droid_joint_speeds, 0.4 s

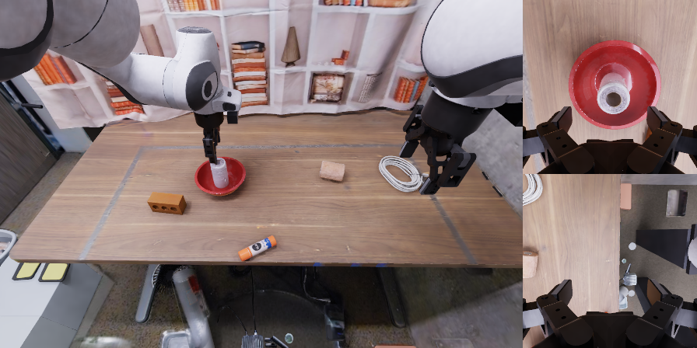R joints 0 -39 -1 -152 -1 113 46, 336 -258 314, 0 0 -100, -100 2 0, 85. L joints 1 18 -10 -119 7 137 31, 585 163 149, 2 2 -100, -100 -1 -2, 85. Camera 26 19 638, 68 1 -73, 0 -100 -1

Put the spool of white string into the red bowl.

[0.00, 0.00, 0.00, 0.00, 0.00, 0.00, 0.00, 0.00, -0.01, -0.01, 0.01, 0.01, -0.01, -0.02, 0.02, 0.00]
